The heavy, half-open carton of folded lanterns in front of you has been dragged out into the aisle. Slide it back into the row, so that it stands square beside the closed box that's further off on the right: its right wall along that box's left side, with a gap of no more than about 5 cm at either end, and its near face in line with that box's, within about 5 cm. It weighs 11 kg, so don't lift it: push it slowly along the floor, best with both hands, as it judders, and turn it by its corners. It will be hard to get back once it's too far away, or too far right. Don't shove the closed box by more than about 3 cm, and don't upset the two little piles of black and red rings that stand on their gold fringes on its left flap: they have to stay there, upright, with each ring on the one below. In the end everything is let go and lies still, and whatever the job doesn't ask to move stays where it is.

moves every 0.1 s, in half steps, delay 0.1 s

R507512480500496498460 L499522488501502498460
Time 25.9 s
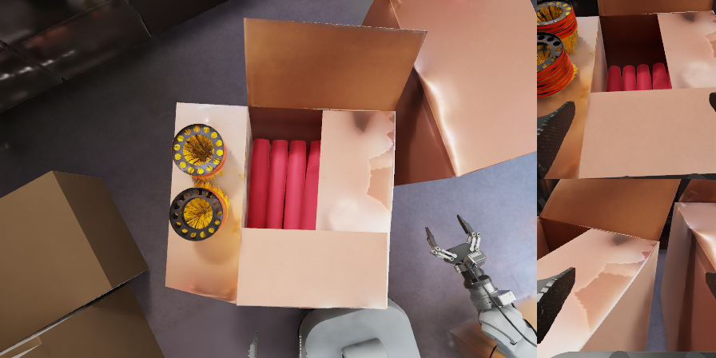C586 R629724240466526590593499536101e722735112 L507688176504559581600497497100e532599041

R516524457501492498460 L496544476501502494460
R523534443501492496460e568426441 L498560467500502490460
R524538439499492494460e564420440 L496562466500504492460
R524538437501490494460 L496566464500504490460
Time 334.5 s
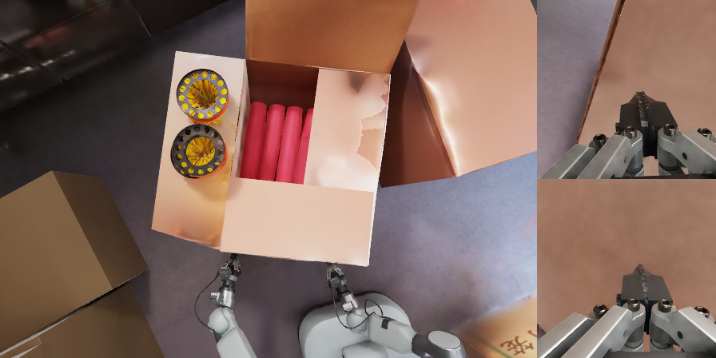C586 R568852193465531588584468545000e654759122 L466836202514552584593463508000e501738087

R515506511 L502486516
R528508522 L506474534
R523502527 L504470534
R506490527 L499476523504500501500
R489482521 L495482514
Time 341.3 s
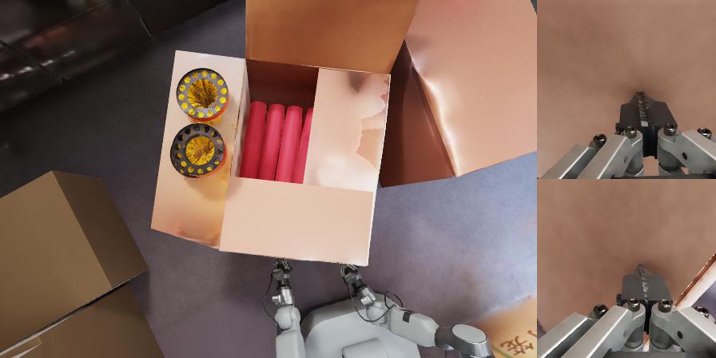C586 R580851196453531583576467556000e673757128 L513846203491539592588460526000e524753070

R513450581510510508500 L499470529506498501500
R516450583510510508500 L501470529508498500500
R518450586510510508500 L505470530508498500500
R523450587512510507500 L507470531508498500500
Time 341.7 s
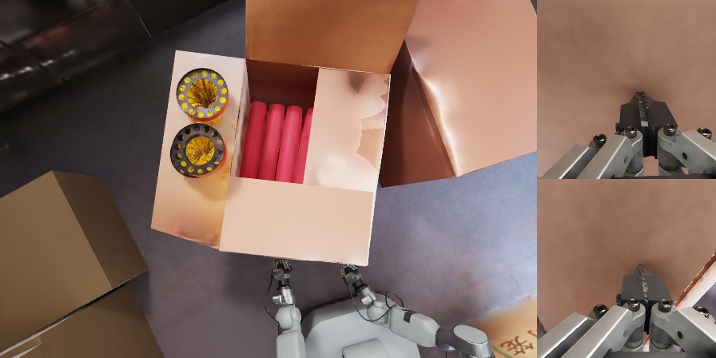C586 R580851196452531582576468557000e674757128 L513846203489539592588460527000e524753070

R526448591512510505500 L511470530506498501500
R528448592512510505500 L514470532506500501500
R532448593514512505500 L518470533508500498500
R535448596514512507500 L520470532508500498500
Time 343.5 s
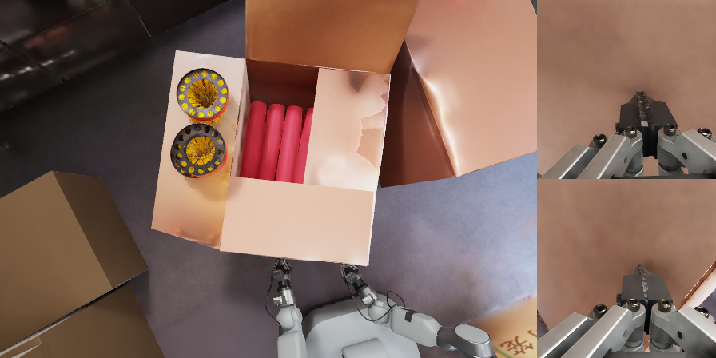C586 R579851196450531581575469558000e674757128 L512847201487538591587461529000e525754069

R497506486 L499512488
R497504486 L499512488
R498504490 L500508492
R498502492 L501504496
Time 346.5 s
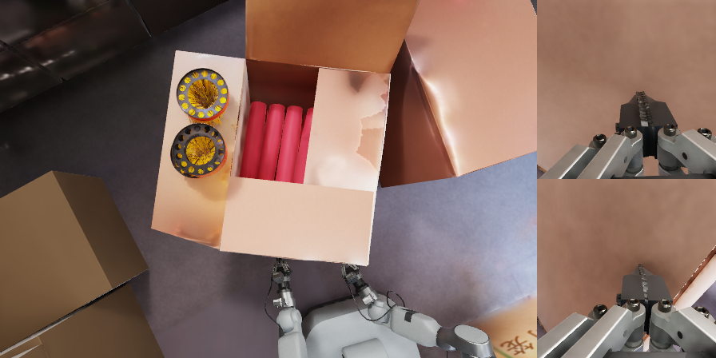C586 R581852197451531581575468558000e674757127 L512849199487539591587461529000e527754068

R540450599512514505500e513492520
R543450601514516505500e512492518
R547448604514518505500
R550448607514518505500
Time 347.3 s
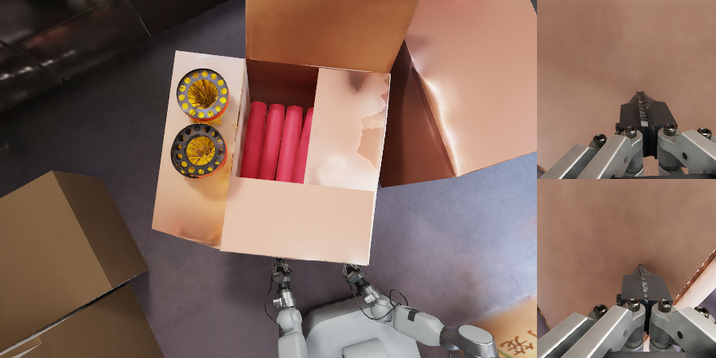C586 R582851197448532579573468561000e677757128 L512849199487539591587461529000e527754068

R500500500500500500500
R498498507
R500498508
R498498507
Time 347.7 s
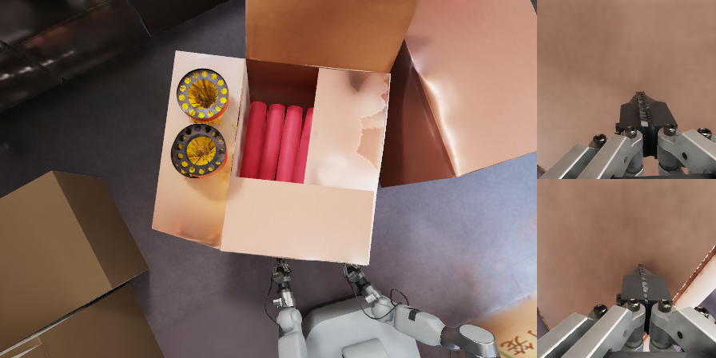C586 R582851197448531579573468561000e677756128 L512849199487539591587461529000e527754068

R499498506
R499498506
R499498506
R499498506
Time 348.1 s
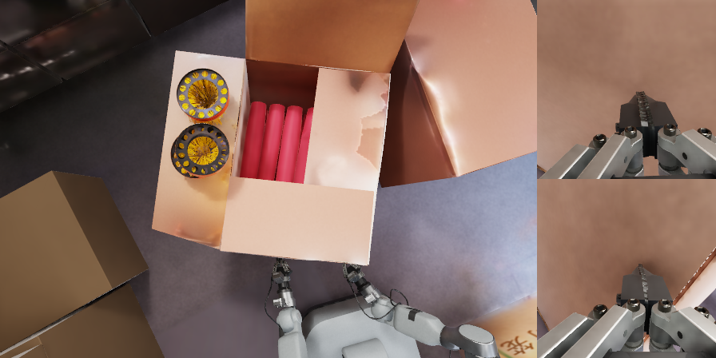C586 R582851197448531579573468561000e677756128 L512849199487539591587461529000e527754068

R499498506
R499498506
R499498506
R498500499
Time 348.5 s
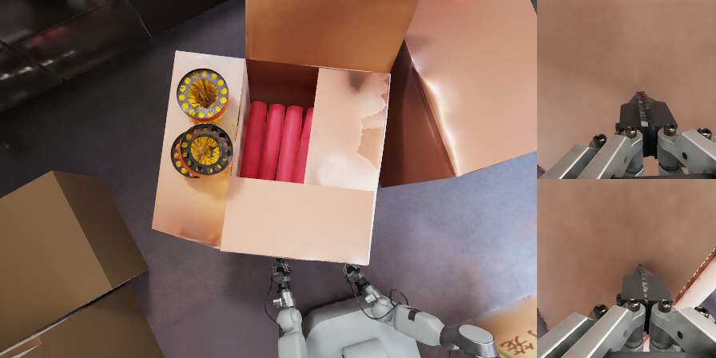C586 R582851197448531579573468561000e677757128 L512849199487539591587461529000e527754068

R496502493
R495504489
R496506484
R496506482
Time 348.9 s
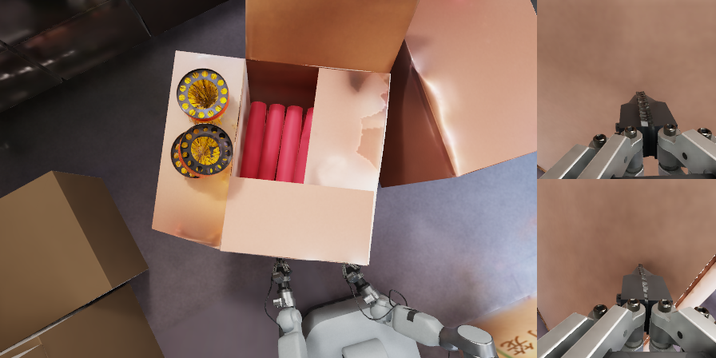C586 R581852196448531580573468560000e676757127 L512849199487539591587461529000e527754068

R496506482
R497504488
R499502494
R499500496
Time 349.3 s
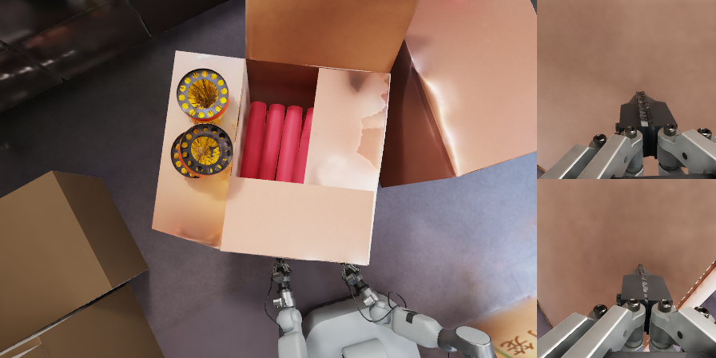C586 R581852194448531580573468560000e675757126 L512849199487539591587461529000e527754067

R499500496
R499500496
R499500496
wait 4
L497480486502498501500
L494458475503498503500
L490428465501498506500
L489404463502496508500
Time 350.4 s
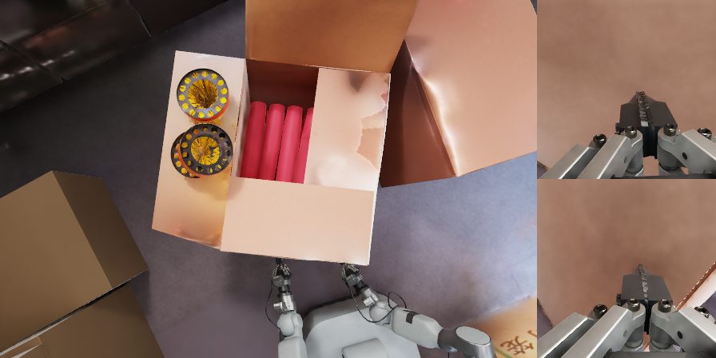C586 R580852194448531580573468560000e675757126 L511844195485538591588462530000e525752062

L495388472504498507500
L499388478504498507500
L495384487506498507540
L496386491506498507540
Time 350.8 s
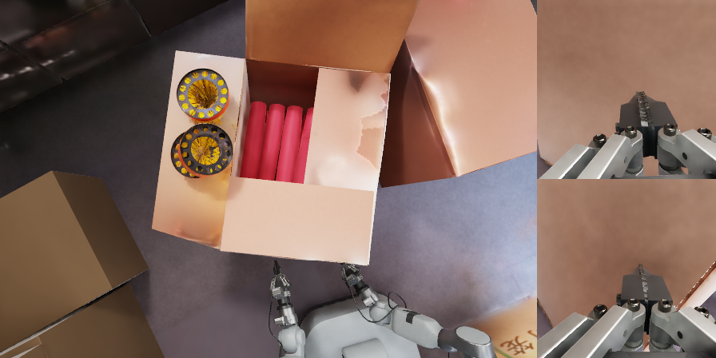C586 R580852194448531580573468560000e675757126 L508824189480536591589467533004e516743048

L494386491504498507540
L494386493504498507540e450444471
L495384495504498507540e448444480
L499386496504498507540
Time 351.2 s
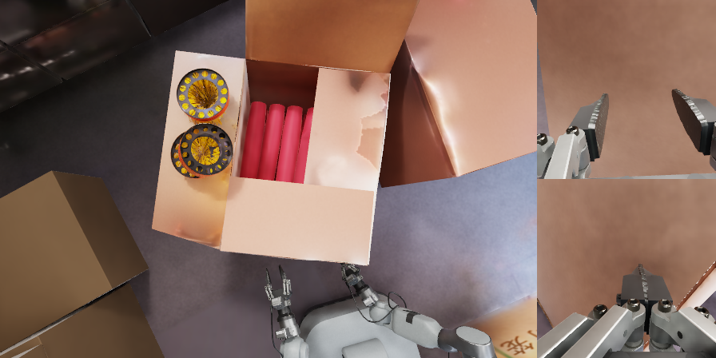C586 R580852194448531580573468560000e675757126 L504799187474533591590473535067e507732040

L499386496504498507533
L495386497504498507520
L494384499504498507509
L494386501504498507500e455440500
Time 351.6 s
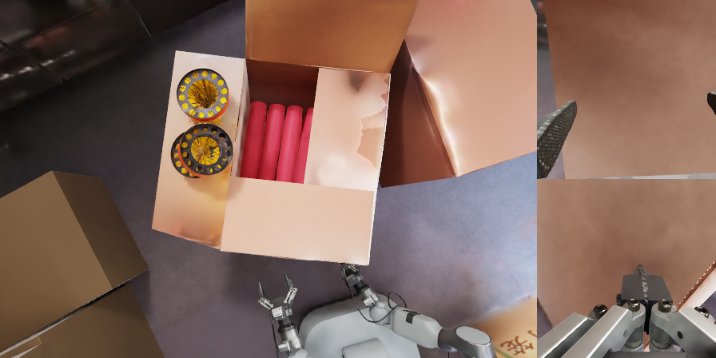C586 R580852194448531580573468560000e675757126 L502777186470530590590477537100e499722037

L493386506504498507500e452440507
L494388508502498508500
L491386514504498507500
L488386519504498507500
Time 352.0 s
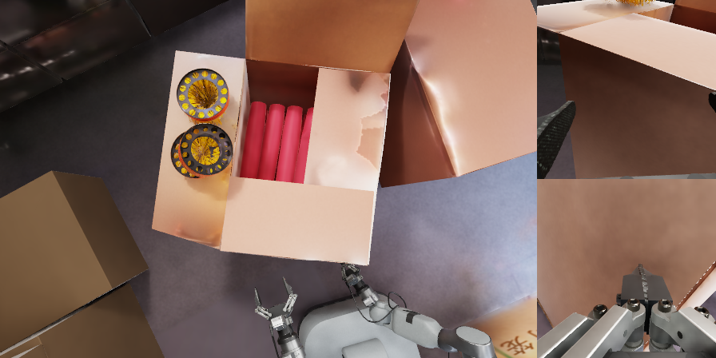C586 R580852194448531580573468560000e675757126 L500758186466528590590482539100e492712038

L482394529504498509500
L481394542504498509500
L473408560504496509500e475500551
L469414575506498509500e480520562
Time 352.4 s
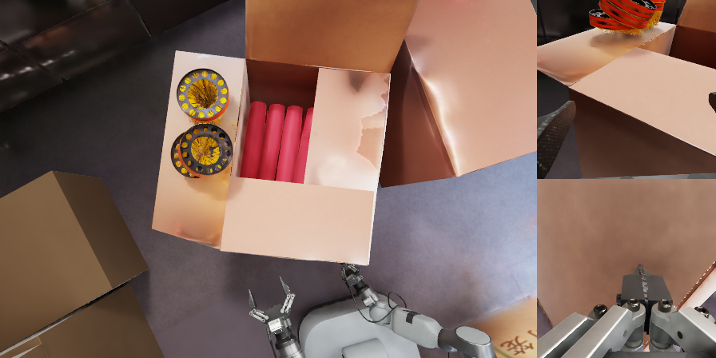C586 R580852194448531580573468560000e675757126 L495737195462525589590487542100e487710044

L469452575504498507500
L470476573504496507500
L475494568503496505500
L475494568
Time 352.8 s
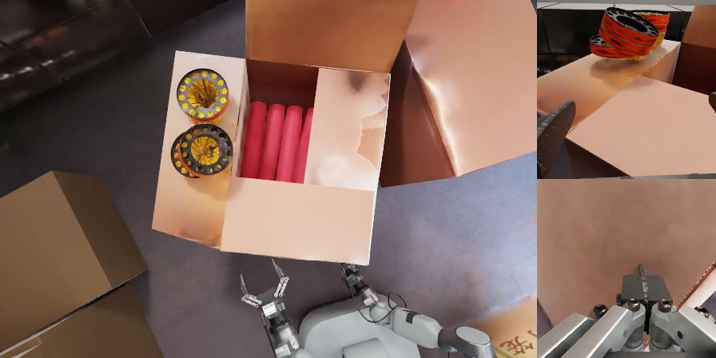C586 R580852194448531580573468560000e675757126 L490731207460521589590491543100e487716055

L473500568501498504500e507534562
L471500567501496506500
L473504568501496506500
L471506569501498506500
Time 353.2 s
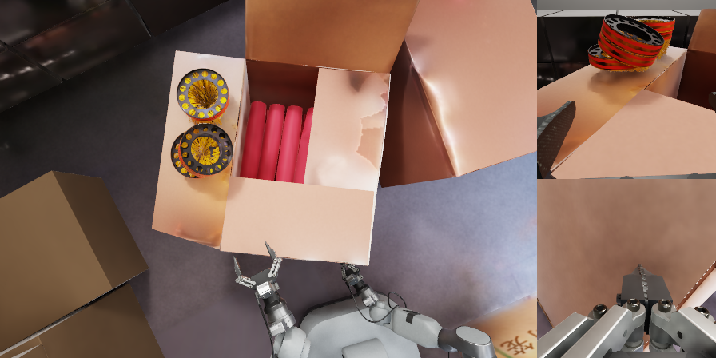C586 R580852194448531580573468560000e675757126 L484731222457519588589494545100e489725068

L471508567501498506500
L467512561501496506500
L472516554
L475514543500498502500
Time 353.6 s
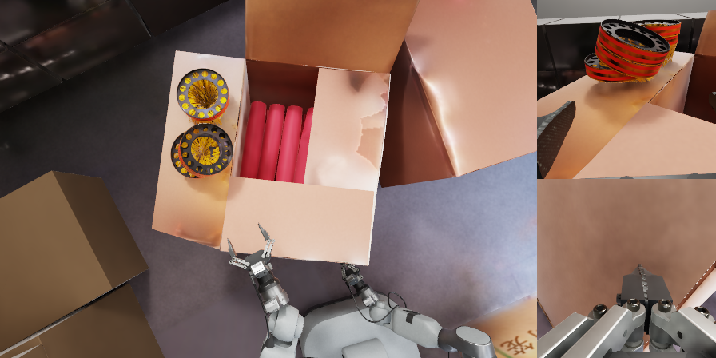C586 R580852194448531580573468560000e675757126 L478733235455516588589496546100e492730079

L477508534501498504500
L486506526
L489506521
L490504519500498502500
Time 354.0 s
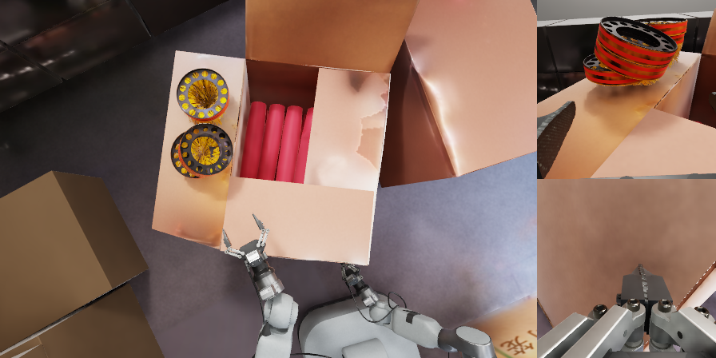C586 R580852194448531580573468560000e675757126 L475735240454516588588498547100e493731084

L492504516
L495504514e497494513
L495502512e495492512
L492502510
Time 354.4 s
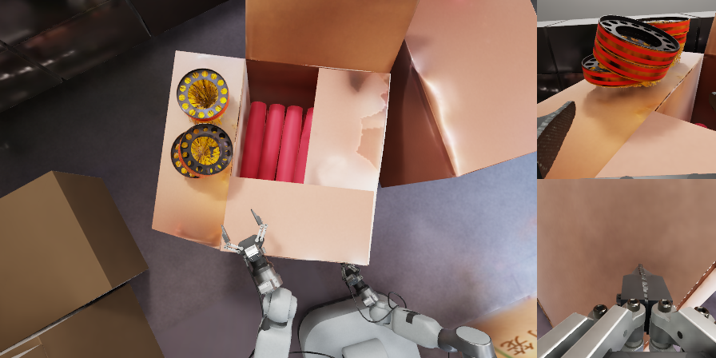C586 R580852194448531580573468560000e675757126 L474736243453515587588498547100e494731087

L490502511500500502500
L494502510
L499500506
L501498504
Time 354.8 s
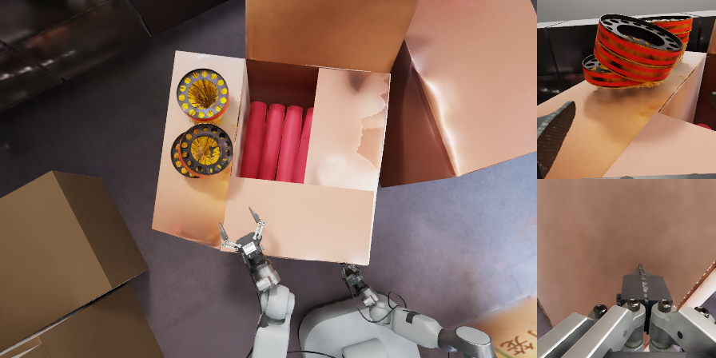C586 R580852194448531580573468560000e675757126 L472737245453515587588499547100e493731088

hold
hold
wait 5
L507502504500500500460
L513504509498502499460
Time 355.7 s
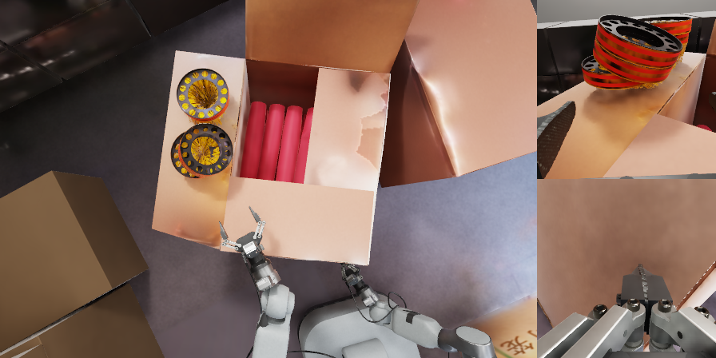C586 R580852194448531580573468560000e675757126 L473736245453514587588499547091e494731089

L520510516493506496460
L524512521491506496460
L528510522491506496460
L528512522491506496460
